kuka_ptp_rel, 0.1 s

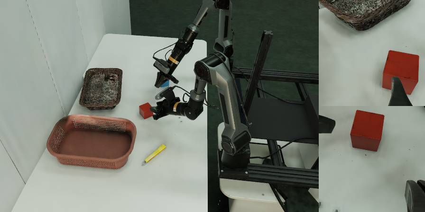R joints 31 98 -36 -30 -8 12, 317 -105 97, 50 40 -77, 72 -69 10, 4. L joints -46 115 -28 -12 -56 4, 311 43 89, 73 -50 -46, -58 -82 -2, 39. Camera 215 966 968, 6 -73 -69, -100 -9 1

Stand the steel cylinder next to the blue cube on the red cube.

R: PTP_REL {A1 -1.22, A2 2.00, A3 -0.62, A4 -3.05, A5 -5.16, A6 0.10}
R: GRIP(0.8)
L: PTP_REL {A1 -0.26, A2 0.35, A3 -0.09, A4 -0.53, A5 -0.35, A6 -0.06}
L: GRIP(37.8)
